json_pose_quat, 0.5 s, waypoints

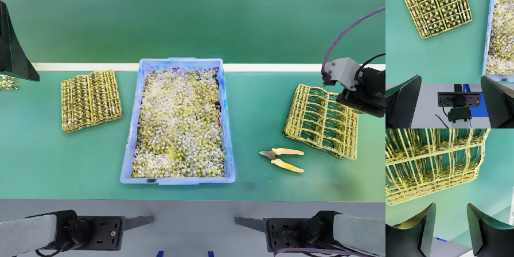R 323 -448 159, 35 -12 -93, 84 -40 37, 45. L 279 340 315, 49 -1 -87, -1 -100 1, 85. Camera 56 0 553, 43 1 -90, 1 -100 -1
{"right": {"position": [0.323, -0.448, 0.159], "rotation": [0.147, 0.830, 0.526, 0.116], "gripper": 0.045}, "left": {"position": [0.279, 0.340, 0.315], "rotation": [0.004, 0.967, -0.004, 0.253], "gripper": 0.085}}

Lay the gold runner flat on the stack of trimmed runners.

{"right": {"position": [0.322, -0.448, 0.170], "rotation": [0.159, 0.830, 0.521, 0.123]}, "left": {"rotation": [0.004, 0.968, -0.004, 0.252], "gripper": 0.086}}
